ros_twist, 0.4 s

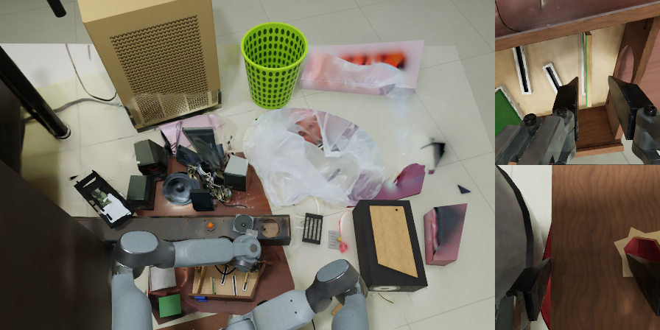R 96 189 91, -15 56 -82, 96 27 0, 69. L 382 13 113, 0 0 -100, -20 -98 0, 26. Camera 74 -16 1528, 48 3 -88, 2 -100 -2

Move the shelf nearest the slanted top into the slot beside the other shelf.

right_twist: {linear: {x: -0.003, y: 0.009, z: -0.008}, angular: {x: 0.00, y: 0.00, z: 0.00}}
right_gripper: {position: 0.050}
left_twist: {linear: {x: 0.000, y: 0.000, z: 0.000}, angular: {x: 0.00, y: 0.00, z: 0.00}}
left_gripper: {position: 0.026}
